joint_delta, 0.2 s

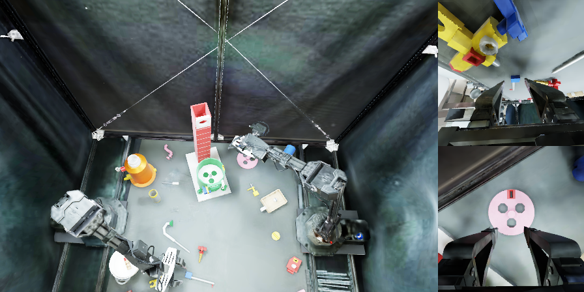R joints -40 19 1 -15 67 86, 319 -152 100, 22 -13 -97, -49 -87 0, 34. L joints -33 9 40 43 15 119, -193 103 25, -10 -49 -87, 98 -21 0, 43. Camera -207 7 1226, 44 -2 -90, 4 -100 4

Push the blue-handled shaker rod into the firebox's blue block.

R487495501496496505501 L509516492531489468499
